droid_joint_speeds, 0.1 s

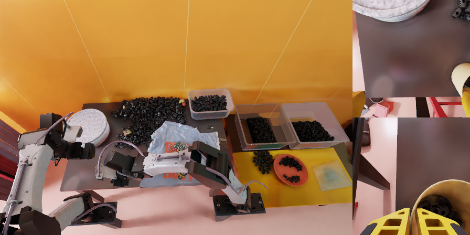R joints 75 121 85 -16 -6 -15, 124 214 72, 6 63 -78, 100 0 8, 5. L joints 11 62 56 -71 3 11, 201 341 162, 24 -1 -97, -1 -100 1, 94. Camera -133 -35 885, 56 -4 -83, -6 -100 0

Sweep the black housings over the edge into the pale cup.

[0.00, 0.01, 0.01, -0.01, 0.00, 0.00, 1.00, 0.00, 0.00, 0.00, 0.00, 0.00, 0.00, 0.00]
